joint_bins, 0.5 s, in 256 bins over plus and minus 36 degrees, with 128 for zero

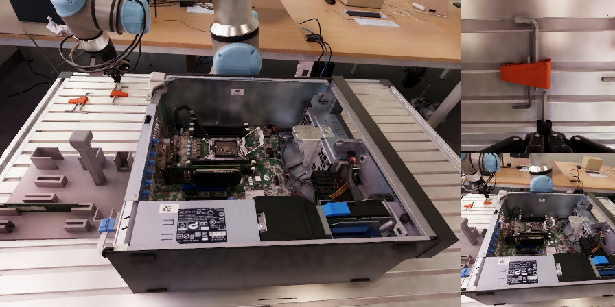R joints -3 -80 140 -151 -116 -273, -7 -373 20, -45 1 -89, -2 -100 -1, 3. Camera 767 -94 484, -68 10 -73, 7 99 7

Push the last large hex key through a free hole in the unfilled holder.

129 131 129 124 128 127 0
